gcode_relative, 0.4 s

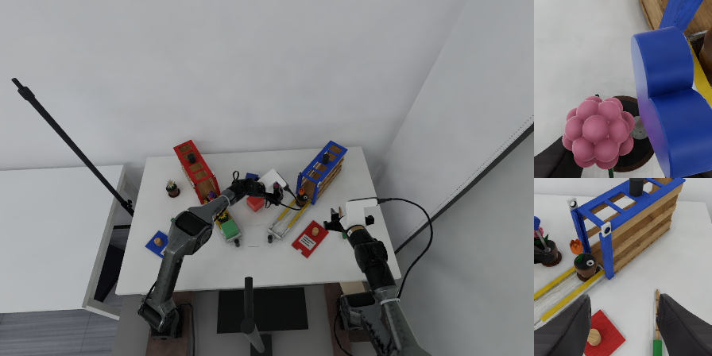R 253 -270 226, 82 7 -56, 9 -100 0, 45. L 447 -77 37, 34 -53 -78, -83 -56 2, 45. Camera -150 -37 1032, 56 -1 -83, -4 -100 -2

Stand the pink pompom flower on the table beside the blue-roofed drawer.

T1 G91 G1 X0.0 Y0.0 Z0.0 A0.0 B0.0 C0.0 S44.6
T2 G91 G1 X-0.1 Y0.0 Z-0.1 A0.0 B-0.1 C0.3 S41.7
